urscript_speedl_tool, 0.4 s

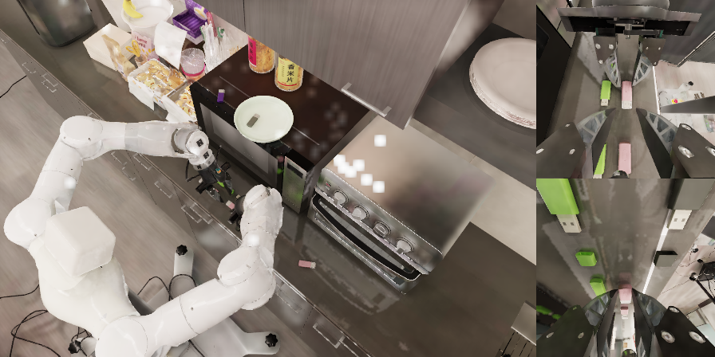R -109 1224 599, -39 85 35, -67 0 -74, 19. L -146 1202 635, 38 87 -33, -66 0 -75, 32. Camera 1242, 0 86 51, 100 0 0

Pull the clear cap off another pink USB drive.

speedl(in_tool([0.009, -0.006, -0.006, 0.00, 0.00, 0.00]), a=5) # right
rq_move(255) # right
speedl(in_tool([0.004, 0.001, 0.065, -0.03, 0.00, -0.01]), a=5) # left
rq_move(146) # left
